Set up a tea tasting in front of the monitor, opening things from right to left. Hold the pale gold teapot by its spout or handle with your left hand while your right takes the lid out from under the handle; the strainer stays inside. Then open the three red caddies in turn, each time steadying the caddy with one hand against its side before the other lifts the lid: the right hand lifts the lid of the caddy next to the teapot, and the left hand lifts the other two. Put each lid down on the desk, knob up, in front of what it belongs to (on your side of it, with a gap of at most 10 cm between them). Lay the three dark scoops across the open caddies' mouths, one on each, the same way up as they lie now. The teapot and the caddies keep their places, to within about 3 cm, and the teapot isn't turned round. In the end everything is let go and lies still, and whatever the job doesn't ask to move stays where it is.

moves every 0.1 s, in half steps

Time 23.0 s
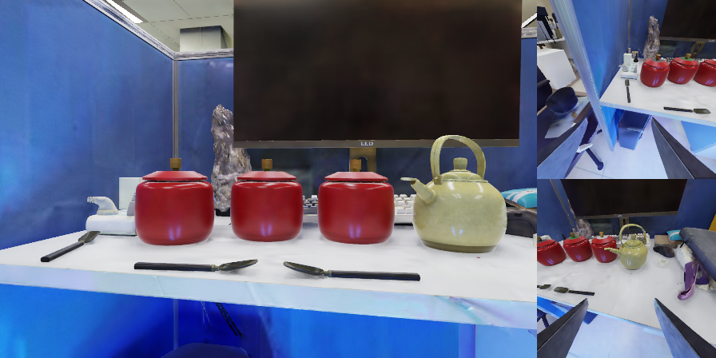C502 R570497320492527596600507507088 L425499321501523597600498500088

R503500510500498500460 L527488511498508502460
R503498522500496500460 L551476521496514502460
R501492526502494498471 L555458525502514502469
R500486530504492498490 L554452529504512502488
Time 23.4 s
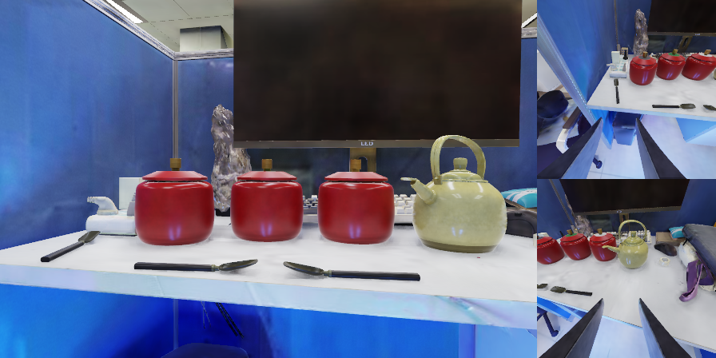C502 R570499323490531595599507508046 L435497324510528595599501490044

R502484532506492498500 L560458529502514502500
R502478534508492498500 L564460531502516500500
R501478526508494498500 L541468522504510500500
R501480526506494498500 L543474524502510500500
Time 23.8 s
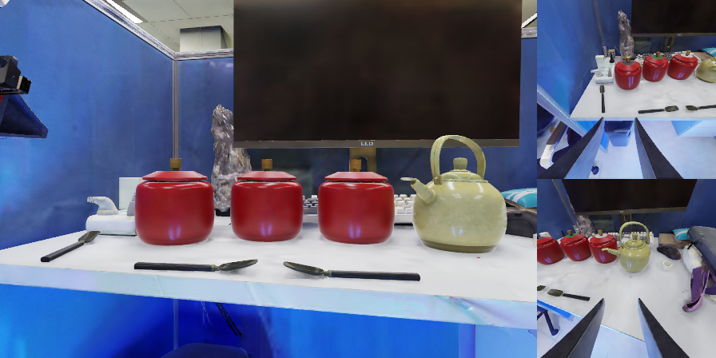C502 R571498328487530594599507512045 L445492328519530593598502479042

R502484532504492498500 L558478527500514502500
R502484536506492498500 L570476530500518500500
R501482526508494498500 L547478523502512500500
R501480526506494498500 L549486523502512500500
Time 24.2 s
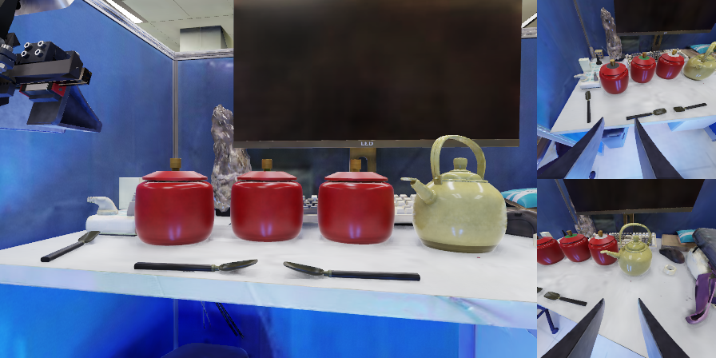C502 R572498333484531594599506515045 L456491333528533590595502470042

R502484532504492498500 L562492527500516502500
R504486536504492496500 L574492530500520502500
R501486524504494496500 L553488521502514500500
R501484526506494498500 L551492521502514500500
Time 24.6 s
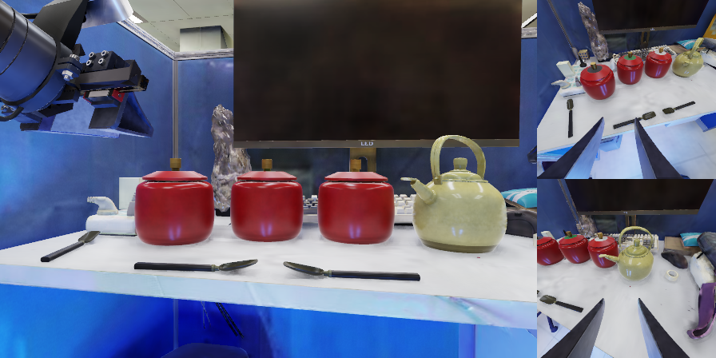C502 R573497339481531593598505518045 L467491337536536586592503460042

R502488530504492498500 L562496527500516500500
R504488534504492498500 L574496528500520500500
R501486526504494498500 L553492519502514500500
R501488526504494498500 L553494521502514502500
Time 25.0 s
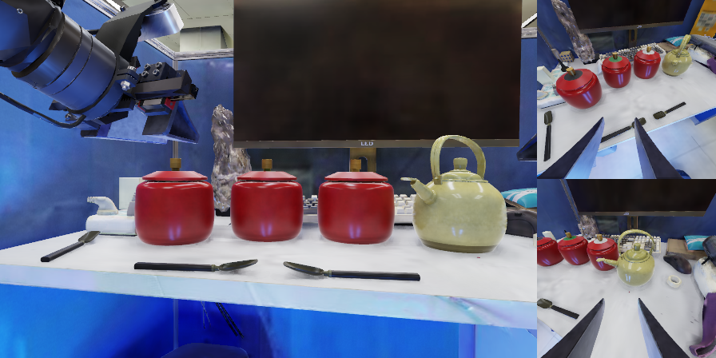C502 R573496344478532592597505522045 L478493342544538581587503451042

R504490530502492498500 L564498527500518502500
R504490534502492498500 L574498528498522502500
R501490524504494498500 L553496519500516500500
R501490524504494498500 L553498517500514502500
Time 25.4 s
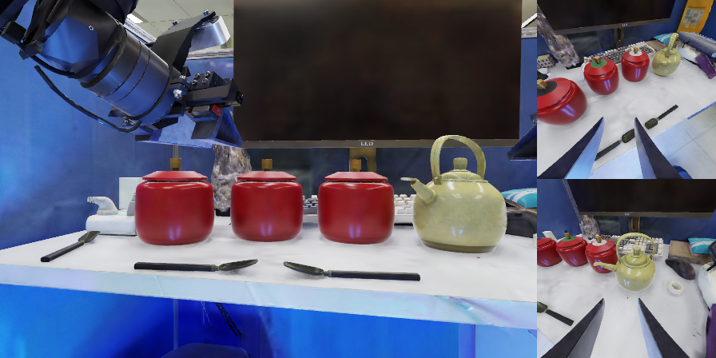C502 R574496349475532591597505525045 L489494347552540576581503442042

R502490530504492496500 L563502523498516502500
R502488534502492496500 L574500526498522502500
R501490524502494498500 L551502515498516502500
R501494522502494498500 L553502515498516504500
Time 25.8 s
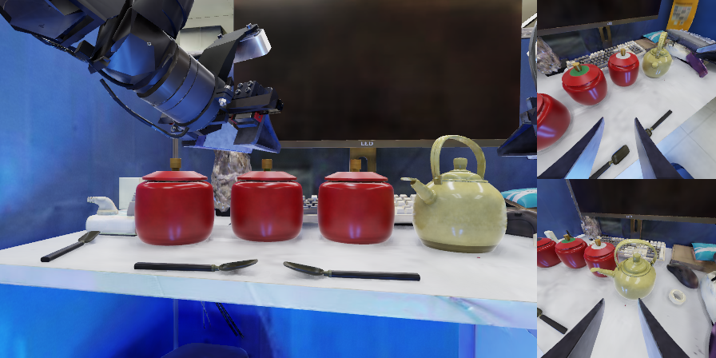C502 R575495354472532590596503529045 L500495352559542569575503434042

R504498528500494498500 L563504521496518504500
R504492534502492498500 L573504524496520504500
R501492524502494498500 L551504513496516502500
R501494522500494498500 L551504513498516502500
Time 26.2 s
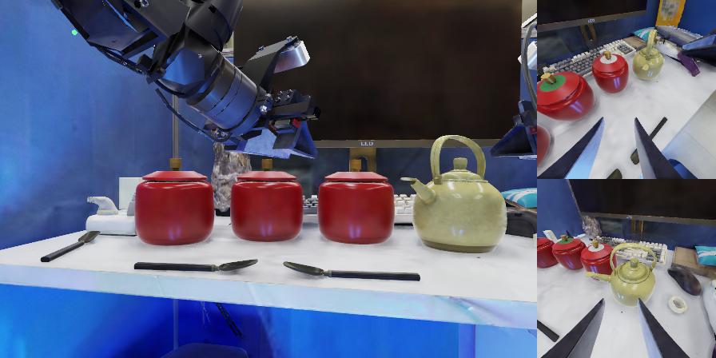C502 R576494360469532589595502532045 L511496356565545561568502426042

R504496528500492498500 L561504521498518504500
R504496532500492498500 L573506524496520504500
R501498520500494500500 L551504513496516504500
R501496520500494500500 L551504511496516504500
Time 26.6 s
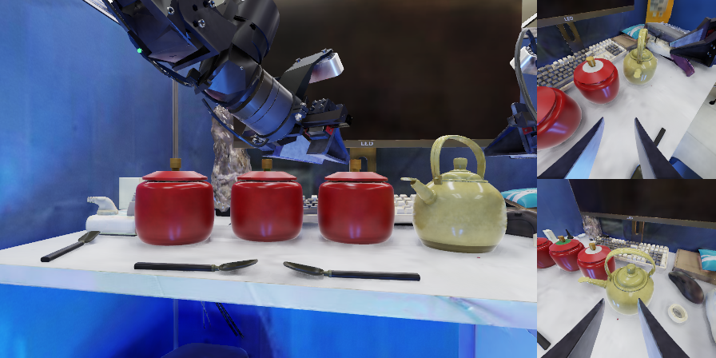C502 R577494365467533588594502535045 L522498361570547554560502420042

R502496528500492498500 L561504519498518504500
R502494530500492498500 L569506520496522502500
R499496522500494498500 L551506511496518502500
R501498518500494498500 L542502508498512502500
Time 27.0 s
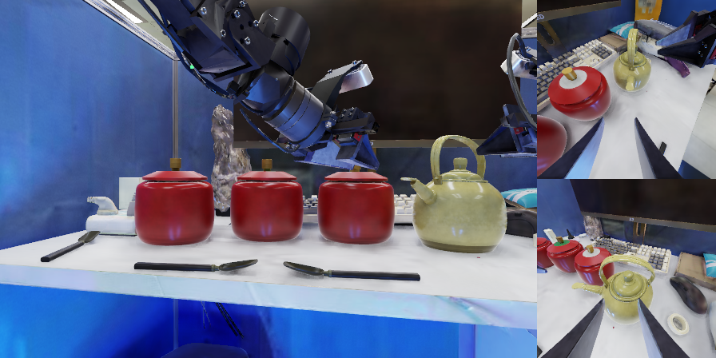C502 R577494370464534587592501538045 L533499365574549545552501414042

R501498516 L541498510500508502500
R501498514500494500500 L538500508498508502500
R501496512 L530500504498508502500
R499496510 L524500503498506502500
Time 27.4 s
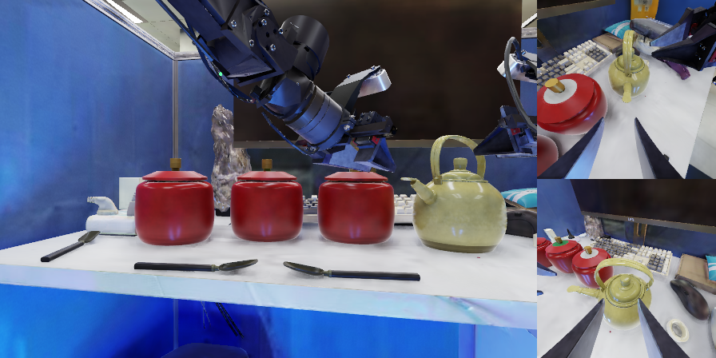C502 R578493373462534586592501540045 L539500368575551542548500412042

R498496508 L520496503
R498498508500496498500 L520496501500506500500
R498498508 L518496501
R498498506 L516496501
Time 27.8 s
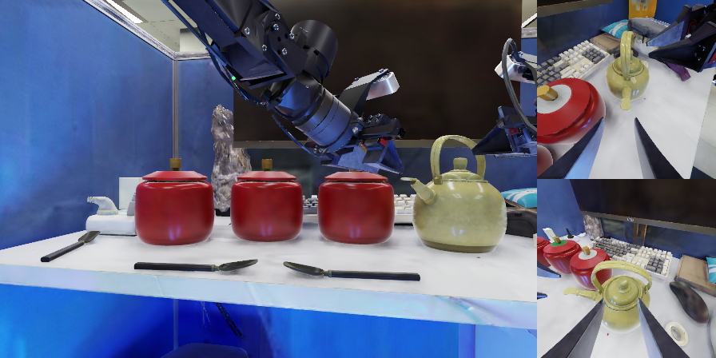C502 R578493374462534586591501540045 L542501369576551540547500412042

R498498506 L518496501
R498498504 L514494499
R498496502 L508494498
R498496500 L504494498
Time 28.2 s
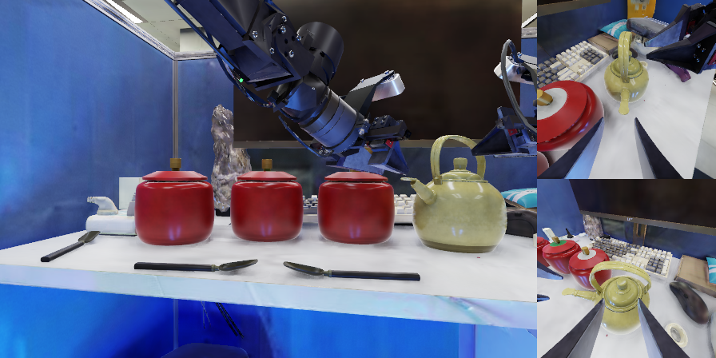C502 R578493375462535586591501540045 L544501369576551540546500411042

R498496500 L502492498
L502494498
R498496500 L502494498
R498498500 L502494498
L502494498
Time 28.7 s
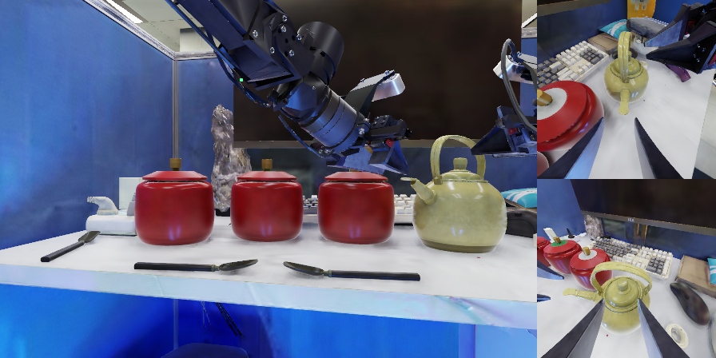C502 R578493375461534585591501541045 L544501369576551540546500411042

L502496498
L502496500
L500496500
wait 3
R493506516 L525512509500502500500
R486514533 L549526519
